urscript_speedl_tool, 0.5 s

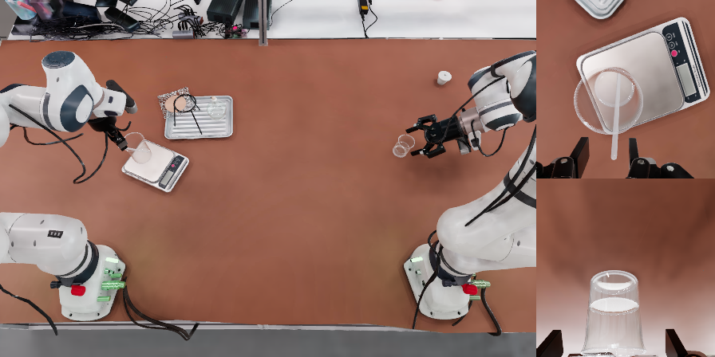R 499 1042 638, -78 62 -1, 0 -2 -100, 89. L -472 929 570, 0 100 0, 70 0 -72, 40. Camera 1105, 0 90 43, 100 0 0

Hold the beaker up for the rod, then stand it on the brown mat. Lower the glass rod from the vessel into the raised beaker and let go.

speedl(in_tool([0.007, 0.000, 0.018, 0.01, 0.01, -0.01]), a=5) # right
rq_move(1) # right
speedl(in_tool([0.000, 0.001, 0.018, 0.00, 0.00, 0.00]), a=5) # left
rq_move(142) # left
